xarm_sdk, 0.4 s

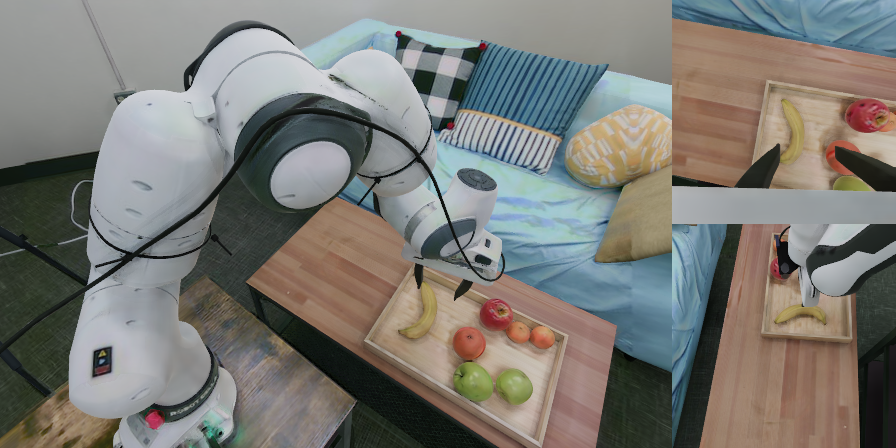R 506 -244 136, 0 0 -100, 25 -97 0, 78. Camera -19 -361 875, 53 44 -73, 63 -78 -1
arm.set_servo_cartesian([506.5, -244.5, 136.0, 179.9, 0.1, 14.6])
arm.set_gripper_position(832)

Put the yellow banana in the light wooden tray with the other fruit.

arm.set_servo_cartesian([503.2, -242.4, 140.5, 180.1, -0.2, 14.9])
arm.set_gripper_position(846)
